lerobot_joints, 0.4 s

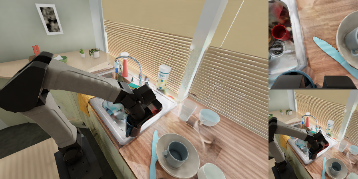R joints -19 83 52 -33 -3 -6, 286 -90 137, 45 -9 -89, -20 -98 0, 7. Camera 47 -316 611, 53 60 -59, 77 -64 5
{"j1.pos": -18.5, "j2.pos": 82.9, "j3.pos": 52.5, "j4.pos": -32.7, "j5.pos": -3.3, "j6.pos": -6.0, "grip.pos": 10}

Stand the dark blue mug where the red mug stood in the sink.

{"j1.pos": -7.6, "j2.pos": 80.5, "j3.pos": 55.3, "j4.pos": -34.3, "j5.pos": 0.6, "j6.pos": 1.2, "grip.pos": 0}
